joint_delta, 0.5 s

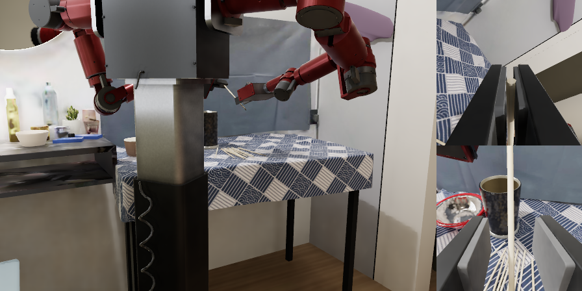R joints 159 -79 -13 70 37 3 -142, 514 0 221, 38 86 -34, 91 -40 0, 30. L joints -93 -108 126 -103 8 33 -51, 566 107 287, 81 -57 -14, -23 -53 82, 4. Camera -817 -560 295, 88 44 -18, 45 -89 0

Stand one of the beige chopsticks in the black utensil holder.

R499500501500499500499499 L445562520471495576529496
